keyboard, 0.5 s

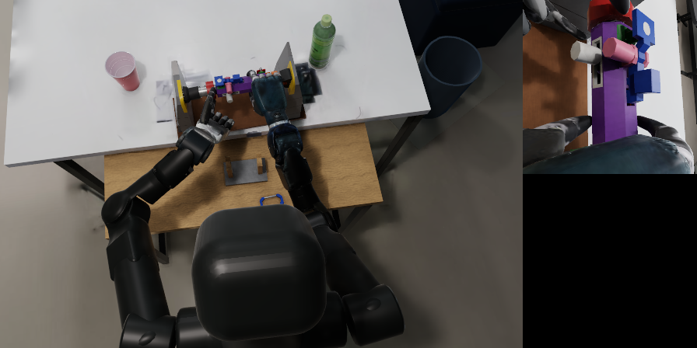R -44 1023 604, -57 62 54, -10 -71 70, 41, tips -20 93 157, -25 154 173, -25 101 110, -42 106 103, -57 111 98. L -141 1027 578, 15 -11 98, -8 99 13, 68, tips 7 82 167, 2 159 184, 26 102 112, 42 102 104, 58 110 101. Camera 1219, -1 95 33, 100 1 0

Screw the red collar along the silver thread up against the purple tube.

R> x41 L> a1 f1 w4 z7
